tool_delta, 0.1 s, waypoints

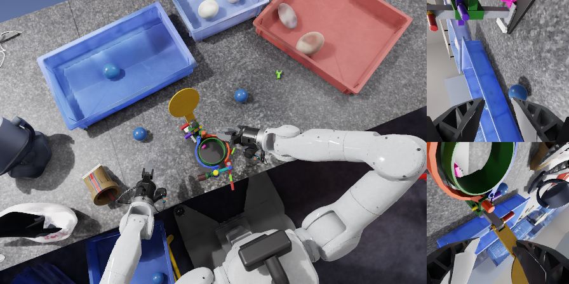R 35 983 291, -82 50 29, -57 -67 -47, 44. L -247 1084 178, 2 46 89, -19 87 -45, 31. Camera 1257, 0 97 24, 100 0 0

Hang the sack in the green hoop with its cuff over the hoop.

R508487485489503513499 L489521487497486510501
